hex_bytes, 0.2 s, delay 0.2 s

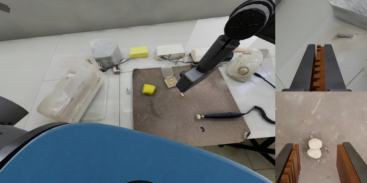R 204 417 202, -1 100 0, 85 1 53, 21. L -395 121 331, 16 76 63, 73 33 -59, 0. Base. Head 15 66. Camera 486, -5 91 41, 100 6 0

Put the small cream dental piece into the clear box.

7E67FE8097FF7FE868B15800800800800800800FFF800800800800800
